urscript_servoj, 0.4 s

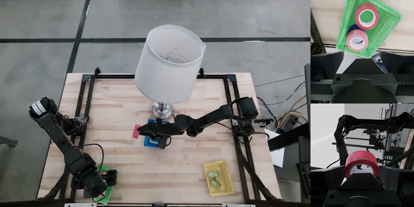R joints 8 113 58 62 1 -95, -69 87 252, -11 98 15, 6 15 -99, 58. L joints -51 92 65 -47 11 31, -286 277 114, -33 -3 -94, 10 -99 -1, 78. Camera -311 9 1052, 42 1 -91, 1 -100 -1
servoj([0.1404, 1.9717, 1.0122, 1.0891, 0.0228, -1.6508]) # right
rq_move(67) # right
servoj([-0.8950, 1.6088, 1.1295, -0.8194, 0.1985, 0.5442]) # left
rq_move(3) # left

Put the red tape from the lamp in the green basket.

servoj([0.1574, 1.9535, 1.0938, 0.9927, 0.0399, -1.6489]) # right
rq_move(199) # right
rq_move(2) # left
